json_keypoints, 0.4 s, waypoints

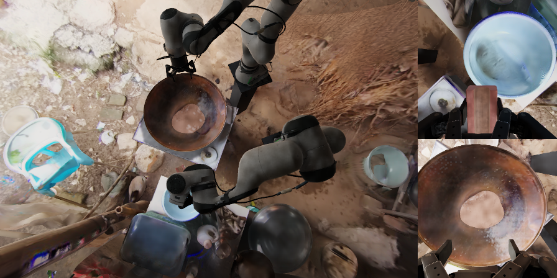R 431 -260 412, 6 28 -96, -98 18 -1, 89. L 601 265 344, -1 2 -100, 99 10 0, 47. Camera 493 289 1413, -7 -19 -98, -93 36 0
{"right": {"points": [423.7, -293.3, 526.7, 484.4, -270.0, 412.0, 376.9, -250.6, 411.1]}, "left": {"points": [601.4, 262.1, 463.5, 633.9, 268.3, 343.4, 567.3, 261.5, 343.7]}}

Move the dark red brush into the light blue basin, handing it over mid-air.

{"right": {"points": [359.3, -428.2, 575.3, 415.7, -419.3, 456.5, 307.6, -404.4, 456.4]}, "left": {"points": [654.8, 359.6, 461.6, 666.1, 368.7, 341.7, 640.1, 362.1, 341.7]}}
